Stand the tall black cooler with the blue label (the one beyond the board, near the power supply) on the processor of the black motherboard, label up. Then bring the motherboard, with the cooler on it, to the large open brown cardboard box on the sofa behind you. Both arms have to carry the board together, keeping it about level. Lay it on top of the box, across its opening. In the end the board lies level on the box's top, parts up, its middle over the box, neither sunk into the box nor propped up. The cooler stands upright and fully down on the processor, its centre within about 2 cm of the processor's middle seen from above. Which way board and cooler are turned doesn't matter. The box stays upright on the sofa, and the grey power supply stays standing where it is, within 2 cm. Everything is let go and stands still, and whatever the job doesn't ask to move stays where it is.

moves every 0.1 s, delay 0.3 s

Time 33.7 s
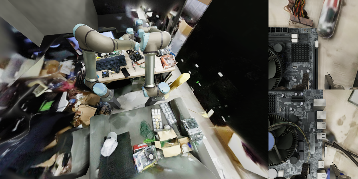C567 R514701501495600498451500587032 L492702466500600500413500451025

R500515500 L500513498
R500514500 L500512498
R500513499 L500510499
R500512500 L499509499
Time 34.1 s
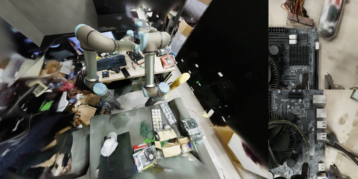C567 R514705501495600498451499587032 L492707466500600500413500451025

R500511499 L499509499
R500510500 L499508500
R500509499 L499507500
R500509500 L499506500
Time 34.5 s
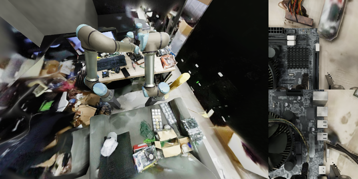C567 R514709501495600498451499587032 L492710466500600500413500451025

R500508499 L499506499
R500508500 L499506499
R500507499 L499505499
R500507500 L499504500
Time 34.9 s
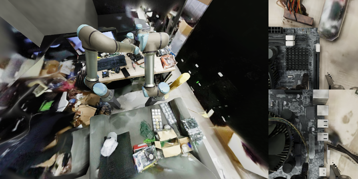C567 R514711501495600498451499587032 L492712466500600500413500451025

R500506499 L499504500
R500506499 L499504500
R500506499 L499504499
R500506500 L499504499
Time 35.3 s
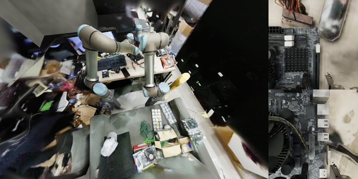C567 R514713501495600498451500587032 L492714466500600500413500451025

R500506500 L499504499
R500506500 L499503500
R500505500 L499503500
R500506499 L499503500
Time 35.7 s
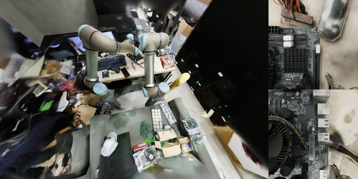C567 R514714501495600498451500587032 L492715466500600500413500451025

R500506499 L499504500
R500506499 L499504499
R500506500 L499504499
R500505500 L499502499
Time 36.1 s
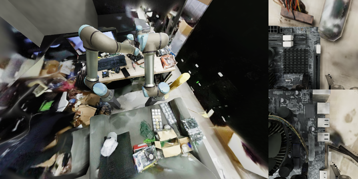C567 R514715501495600498451499587032 L492716466500600500413500451025

R500504499
R500503499
R500502499
hold
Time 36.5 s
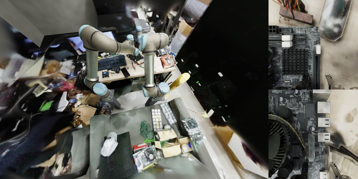C567 R514716501495600498451500587032 L492717466500600500413500451025

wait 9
R500500500500500500468 L500500500500499500474
R500500500500500500468 L500500500500499500474
R500500500500500500468 L499500500500500501475
R499501500500500500480 L499501500500500501490
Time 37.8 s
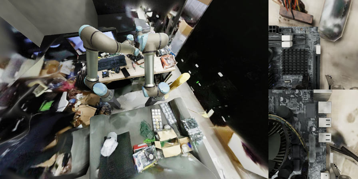C567 R514716501495600497451500587032 L492717466500600500413500451025

R499501500500500500480 L499501500499500501490
R500500500500500500480 L500501500499500500490
hold
hold
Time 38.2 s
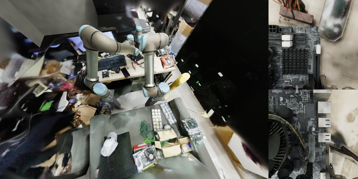C567 R514716501495600497451500587021 L492717466500600500413500450009

hold
hold
hold
hold
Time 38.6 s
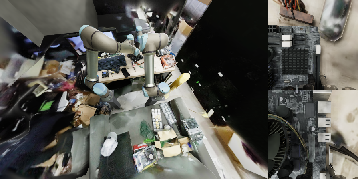C567 R514716501495600497451500587020 L492717466500600500413500450009

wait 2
R500494500 L500495500
R500488500 L500489500
R500483500 L500483500
R500479502 L500480501
R500483502 L500483501
R498483500 L498484499
R496484498 L496485497
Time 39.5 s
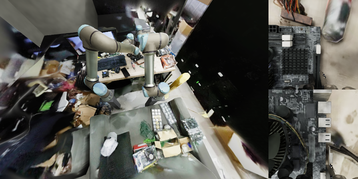C567 R514713500495600497451501587021 L492714465500600499413499450009

R495481496 L495483496
R494482495 L494484495
R496487497 L496488497
R498493499 L498494499
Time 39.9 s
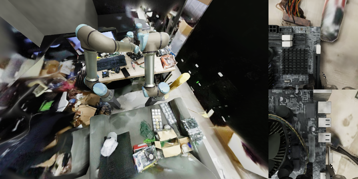C567 R513708500495600497451500587021 L491709465500600499413499450009

R500497501
R500497501
R500498501
R500498501
